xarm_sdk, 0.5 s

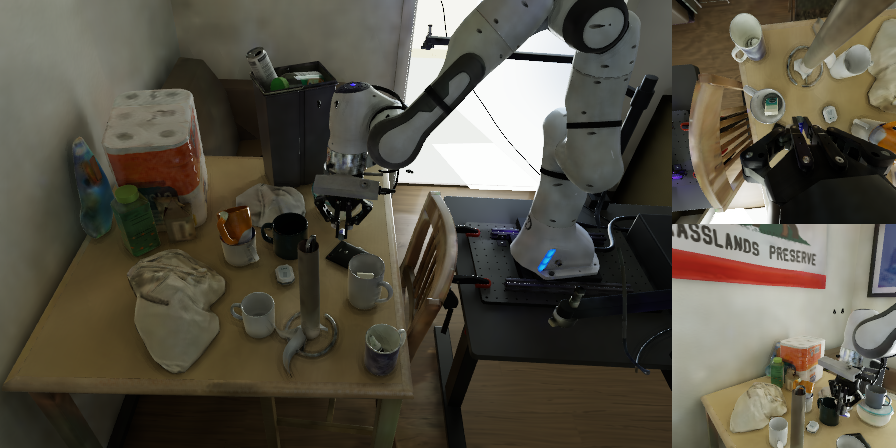R 526 107 202, 2 17 -98, 100 -10 1, 16. Camera 529 982 1000, 1 -75 -66, -100 -3 2
arm.set_servo_cartesian([525.8, 107.1, 202.1, 179.6, -10.2, 84.4])
arm.set_gripper_position(155)

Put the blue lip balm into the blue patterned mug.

arm.set_servo_cartesian([489.4, 181.7, 205.6, 178.5, -20.0, 84.1])
arm.set_gripper_position(0)
